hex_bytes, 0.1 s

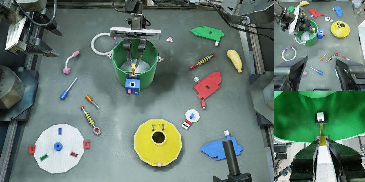R -15 693 431, -7 74 -67, 99 -1 -11, 10. L -204 530 393, 63 77 -1, -2 0 -100, 57. Camera 836, -1 90 44, 100 1 0

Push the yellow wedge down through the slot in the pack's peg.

80E7FF811800800800FFF80080080080080080015A
